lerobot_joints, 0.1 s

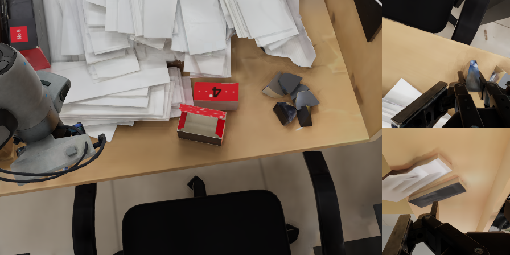R joints -2 -64 -8 -159 -5 127 -6, 353 -506 403, 51 -1 -86, -1 100 -2, 87. L joints 75 15 -103 -164 25 149 -71, 251 262 40, -15 4 -99, -32 94 9, 20. Camera 6 -11 861, 32 0 -95, -13 -99 -5
{"right_j1.pos": -1.6, "right_j2.pos": -63.6, "right_j3.pos": -8.2, "right_j4.pos": -158.7, "right_j5.pos": -4.8, "right_j6.pos": 126.5, "right_j7.pos": -6.5, "right_grip.pos": 99, "left_j1.pos": 75.2, "left_j2.pos": 14.6, "left_j3.pos": -102.7, "left_j4.pos": -163.5, "left_j5.pos": 25.0, "left_j6.pos": 149.1, "left_j7.pos": -70.7, "left_grip.pos": 23}

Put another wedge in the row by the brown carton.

{"right_j1.pos": -1.6, "right_j2.pos": -63.6, "right_j3.pos": -8.2, "right_j4.pos": -158.7, "right_j5.pos": -4.8, "right_j6.pos": 126.5, "right_j7.pos": -6.5, "right_grip.pos": 100, "left_j1.pos": 68.8, "left_j2.pos": 12.0, "left_j3.pos": -96.4, "left_j4.pos": -163.5, "left_j5.pos": 23.5, "left_j6.pos": 151.6, "left_j7.pos": -69.9, "left_grip.pos": 0}
